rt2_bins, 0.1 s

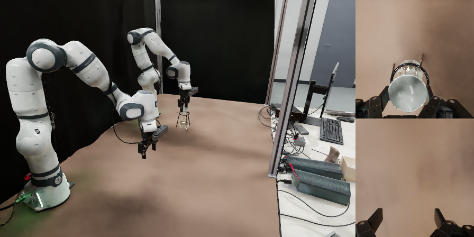R 340 -190 112, 0 0 -100, -15 -99 0, 88. L 344 399 159, 1 0 -100, -22 -98 0, 67. Camera 826 -1097 767, -31 86 -40, 94 33 0

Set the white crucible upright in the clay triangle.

0 128 128 128 128 128 128 0 128 128 128 128 128 128 0
